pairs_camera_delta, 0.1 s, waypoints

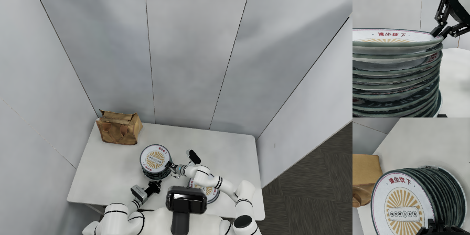R -54 293 1274, -54 8 84, 60 73 32, 8. L -102 407 1347, 61 -40 69, 76 55 -35, 0. Camera 1387, 2 -54 -84

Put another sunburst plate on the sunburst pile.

R: position x=+6 y=-1 z=-6 rotation rx=-0.2 ry=+0.2 rz=-0.1 grip=-8 | L: position x=-1 y=-1 z=+0 rotation rx=+0.3 ry=+0.5 rz=-0.1 grip=+1
